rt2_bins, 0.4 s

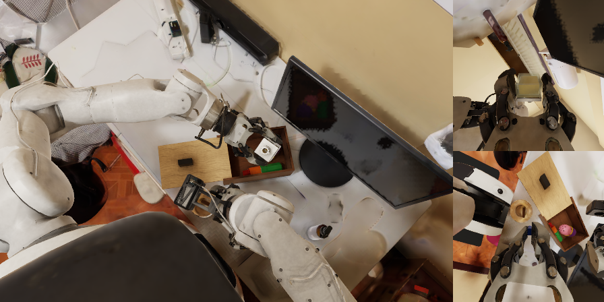R 256 110 193, -12 49 -87, 89 44 12, 7. L 424 115 234, 40 -88 -27, 84 23 49, 48. Camera 200 -2 1041, 17 22 -96, 79 -61 0

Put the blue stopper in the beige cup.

0 120 135 120 126 133 131 255 128 128 128 128 128 128 245
